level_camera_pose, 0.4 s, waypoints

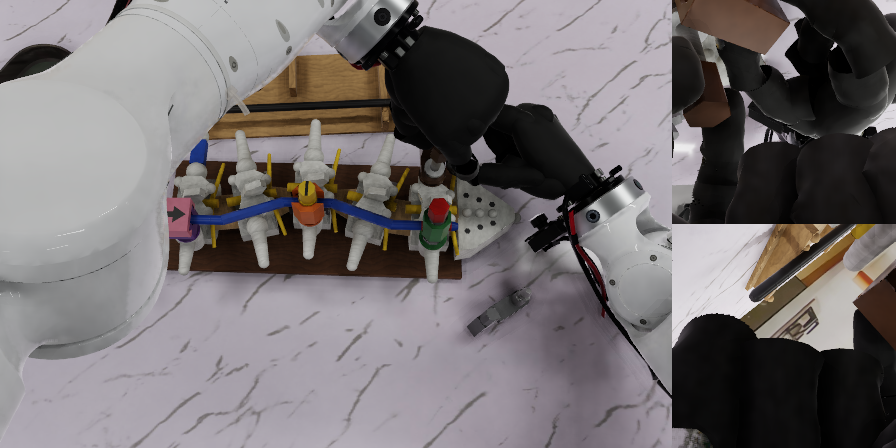R 114 612 322, -99 14 3, -3 3 -100, 18, tips -12 -129 205, -5 -150 197, -24 -125 103, -9 -127 94, 10 -120 89. L 93 571 293, -6 99 -15, 92 0 -38, 14, tips 2 149 191, 3 162 184, -15 136 94, 0 135 82, 16 126 79. Camera 700, -2 93 36, 100 2 0
R529653330401514503497503400018t500500500i500500500m500500500r500500500l500500500 L523643323494599485592500462014t500500500i500500500m500500500r500500500l500500500

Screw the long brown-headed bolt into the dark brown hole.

R529653330401514503497503400000 L523643324493599485592501462000t499500500
